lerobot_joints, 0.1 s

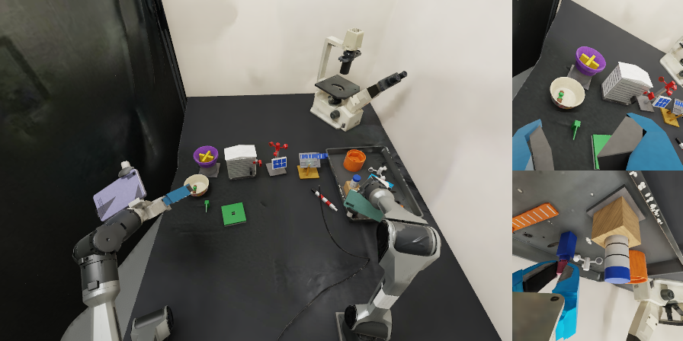R joints -10 102 -64 -56 25 32, 496 -506 82, 55 -53 -65, 67 74 -4, 15. L joints 22 55 -61 -37 53 145, 331 259 268, 87 -16 -47, 9 -88 46, 126. Camera -112 -6 858, 66 1 -75, 1 -100 -1
{"right_j1.pos": -9.5, "right_j2.pos": 102.4, "right_j3.pos": -63.9, "right_j4.pos": -56.4, "right_j5.pos": 25.3, "right_j6.pos": 31.5, "right_grip.pos": 10, "left_j1.pos": 22.5, "left_j2.pos": 55.5, "left_j3.pos": -60.5, "left_j4.pos": -37.3, "left_j5.pos": 53.3, "left_j6.pos": 144.8, "left_grip.pos": 83}

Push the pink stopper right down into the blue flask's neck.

{"right_j1.pos": -9.0, "right_j2.pos": 102.7, "right_j3.pos": -64.0, "right_j4.pos": -57.5, "right_j5.pos": 25.8, "right_j6.pos": 33.0, "right_grip.pos": 0, "left_j1.pos": 22.5, "left_j2.pos": 55.5, "left_j3.pos": -60.5, "left_j4.pos": -37.3, "left_j5.pos": 53.3, "left_j6.pos": 144.8, "left_grip.pos": 84}
